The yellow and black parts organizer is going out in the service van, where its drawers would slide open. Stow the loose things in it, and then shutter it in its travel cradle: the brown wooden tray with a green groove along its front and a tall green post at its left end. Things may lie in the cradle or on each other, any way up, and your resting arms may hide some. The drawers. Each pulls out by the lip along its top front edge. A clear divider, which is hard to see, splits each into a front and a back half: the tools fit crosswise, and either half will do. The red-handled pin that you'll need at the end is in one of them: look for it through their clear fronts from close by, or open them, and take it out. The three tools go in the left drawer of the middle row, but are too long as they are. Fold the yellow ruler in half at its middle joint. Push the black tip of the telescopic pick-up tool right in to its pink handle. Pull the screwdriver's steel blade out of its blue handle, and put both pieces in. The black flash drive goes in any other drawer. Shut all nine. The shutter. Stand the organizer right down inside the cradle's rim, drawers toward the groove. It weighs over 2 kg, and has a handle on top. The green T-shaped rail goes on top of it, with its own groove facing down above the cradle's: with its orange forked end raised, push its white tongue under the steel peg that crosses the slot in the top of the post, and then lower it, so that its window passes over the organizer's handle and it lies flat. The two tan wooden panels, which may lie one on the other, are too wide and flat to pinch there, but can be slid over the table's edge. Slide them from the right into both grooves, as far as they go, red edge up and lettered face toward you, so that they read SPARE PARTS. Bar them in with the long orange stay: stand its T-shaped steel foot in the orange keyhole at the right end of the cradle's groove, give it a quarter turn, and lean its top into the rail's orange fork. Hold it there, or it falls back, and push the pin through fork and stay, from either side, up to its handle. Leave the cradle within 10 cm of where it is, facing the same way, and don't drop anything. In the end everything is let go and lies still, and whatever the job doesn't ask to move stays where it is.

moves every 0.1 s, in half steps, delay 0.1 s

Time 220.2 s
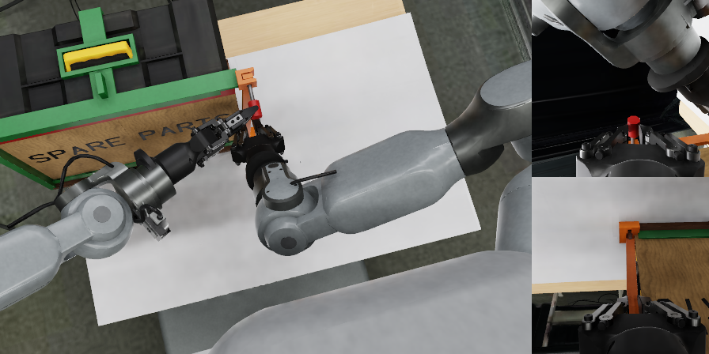C578 R490762336482567572403500476016e585675309 L496714327575521562475597497016e375661231

L494500521
L496500522
L496500520
L495500517
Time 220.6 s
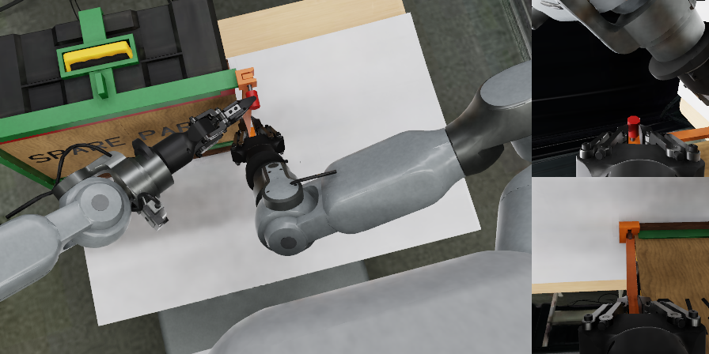C578 R490762336482567572403500476016e585675309 L495714331575521562475597497016e376661233

L498500514
L498500514
L498500514
L496500513
